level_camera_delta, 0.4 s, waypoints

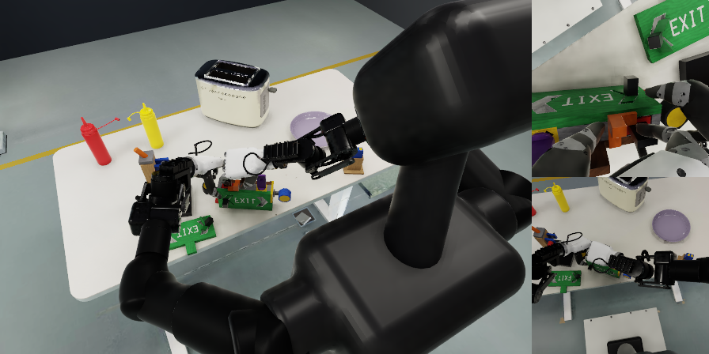R -87 714 587, -26 97 2, -96 -26 7, 30, tips -21 116 185, -22 167 203, -34 117 152, -55 123 145, -76 129 139. L -124 738 607, 46 88 -10, 22 0 98, 65, tips 19 116 170, 21 212 182, 30 145 130, 52 150 125, 74 154 119. Camera 811, 0 75 66, 100 0 0

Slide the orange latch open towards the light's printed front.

R501501499499499500470t500506498i499492499 L500500500500500500435t501508501i501491501
